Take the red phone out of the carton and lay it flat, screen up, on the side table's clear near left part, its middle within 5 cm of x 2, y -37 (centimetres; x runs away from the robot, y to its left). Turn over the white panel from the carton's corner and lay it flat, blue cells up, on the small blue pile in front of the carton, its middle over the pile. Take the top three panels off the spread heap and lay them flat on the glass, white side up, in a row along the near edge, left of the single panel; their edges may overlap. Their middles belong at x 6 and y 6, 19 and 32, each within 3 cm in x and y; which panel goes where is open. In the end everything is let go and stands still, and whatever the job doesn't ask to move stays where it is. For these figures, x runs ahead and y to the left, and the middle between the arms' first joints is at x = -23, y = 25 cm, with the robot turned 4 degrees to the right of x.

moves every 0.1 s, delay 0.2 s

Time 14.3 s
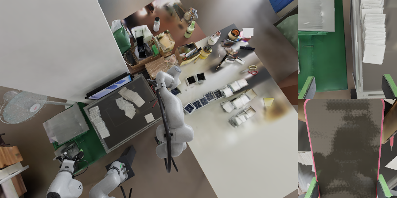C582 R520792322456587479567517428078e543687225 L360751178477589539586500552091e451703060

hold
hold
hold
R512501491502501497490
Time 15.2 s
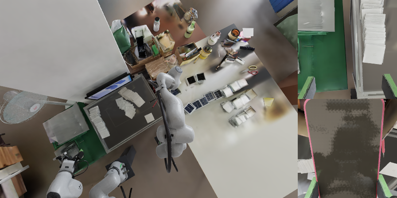C582 R529794320463591481567512427078e545686222 L360751178477589539586500552091e451703060

R533498462506506490490
R524498466505505493490
R525498465505505493490
R527499465506505492490
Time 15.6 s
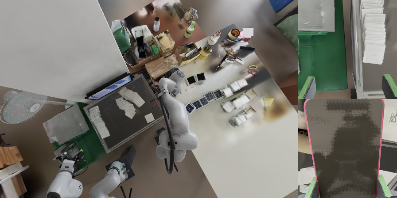C582 R539794313472595485565508424078e548682214 L360751178477589539586500552091e451703060

R532500463506505490490
R524499468506504492490
R525501467506505493490
R527503466506505492490
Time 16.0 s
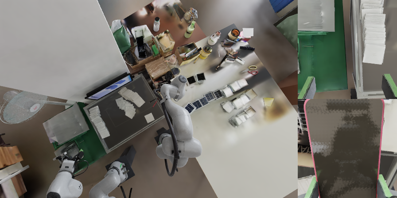C582 R549795306481598489563504422078e552679205 L360751178477589539586500552091e451703060

R532506463506505491490
R523504470506504494490
R520509470506503495490
R519515470506503495490
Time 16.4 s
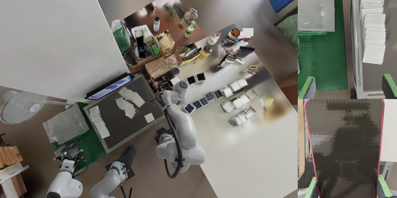C582 R559797299490599493559500419078e556678197 L360751178477589539586500552091e451703060

R522521468506503495490
R521528467505503495490
R520532467505502496490
R517534468505502497490
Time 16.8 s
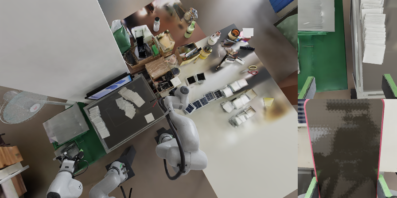C582 R566802292496600495557499418078e558677193 L360751178477589539586500552091e451703060

R510525476504501498490
R507527480504501499490
R505529485504500499490
R506531486503500498490
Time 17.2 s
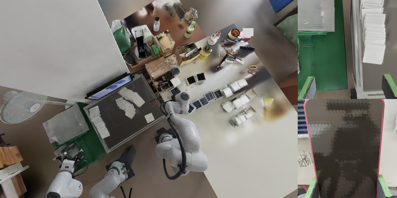C582 R571812285499600497555498417078e558677192 L360751178477589539586500552091e451703060

R505532488
R504529492
R502524495
R501520496
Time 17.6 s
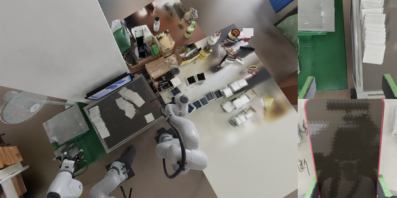C582 R573820282500600498554498416078e558678196 L360751178477589539586500552091e451703060

R499517496
R498511497502498502490
R497510497502498502490
R496510497503499502490
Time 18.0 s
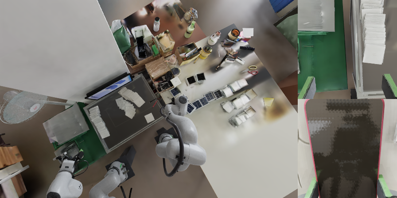C582 R574825281502600498554497416078e556678201 L360751178477589539586500552091e451703060

R496511498503499502490
R495512497502499502490
R495510497502498502490
R495507497502498502490
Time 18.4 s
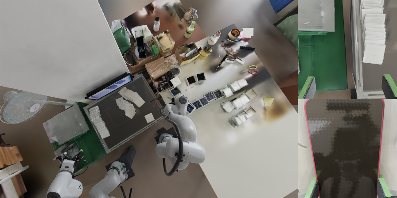C582 R575827281502600498554498416078e556679203 L360751178477589539586500552091e451703060

R494504498502498502490
R494503497502498502490
R494503497502498502490
R494503497502498502490
